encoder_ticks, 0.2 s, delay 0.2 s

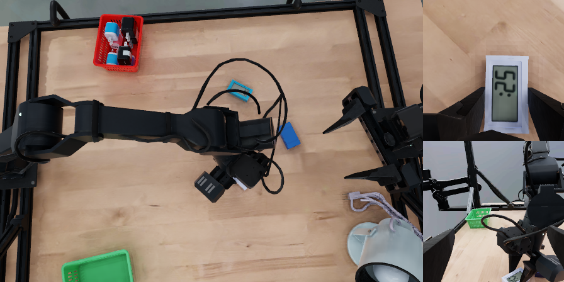R joints 16 1 2 1 -1 3, -59 -226 220, -25 97 2, 96 26 -8, 80. L joints 0 139 110 -44 18 43, -63 -69 17, -32 -27 -91, -68 73 2, 34. Camera -129 1 722, 21 -2 -98, -8 -100 0
2231,2055,2068,2057,2042,2085,80,2044,3628,3301,1550,2253,2539,34

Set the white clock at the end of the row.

2231,2055,2068,2057,2042,2085,80,2044,3614,3334,1503,2252,2539,0
